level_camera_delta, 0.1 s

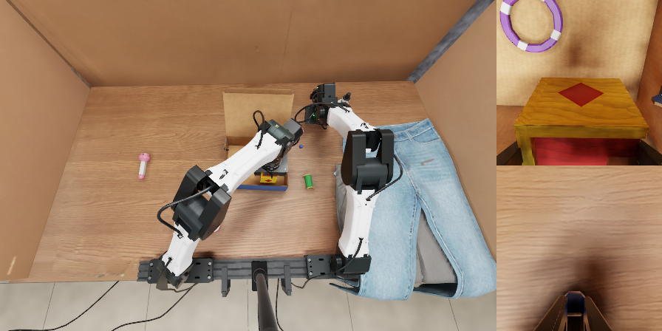R 261 809 534, 2 86 50, 100 0 -5, 10. L 60 728 260, -1 100 -1, 100 0 -3, 54. Camera 826, -1 93 36, 100 1 0

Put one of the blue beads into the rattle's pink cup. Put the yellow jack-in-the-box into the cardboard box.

R500500500500500500490 L496521504501501500489
